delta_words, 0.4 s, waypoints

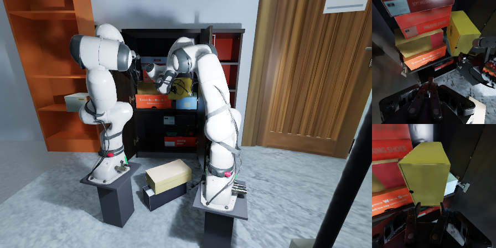R -113 226 1427, 34 57 75, 91 0 -41, 55. L -364 115 1347, 29 75 60, 88 3 -47, 1. Camera 921, 0 33 94, 100 -1 0

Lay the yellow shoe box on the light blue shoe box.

R right 16 down 9 away 35 tipnear 1 cw 1 tipleft 1 close 1 L up 1 away 1 tipaway 0 close 1
